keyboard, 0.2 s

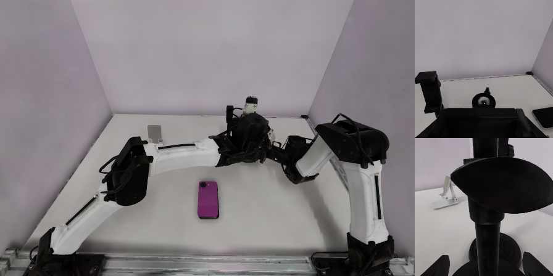R 174 554 608, -82 2 57, 57 1 82, 71. L 158 420 580, 26 13 96, 96 -8 -25, 71. Camera 661, 0 66 75, 100 -1 0

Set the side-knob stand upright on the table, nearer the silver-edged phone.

R> x1 L> x14
